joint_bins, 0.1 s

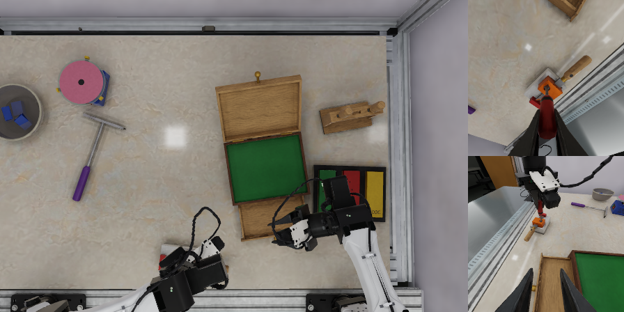R joints 12 92 59 -62 -65 -97, 219 -201 156, -22 88 -43, 97 24 0, 39. L joints -71 123 118 -85 -2 -19, 141 13 138, 3 1 -100, -79 -62 -3, 19. Camera 355 -94 1230, 5 -1 -100, 0 -100 1

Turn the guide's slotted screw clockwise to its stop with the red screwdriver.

128 128 128 128 128 128 106 128 128 128 128 127 128 0
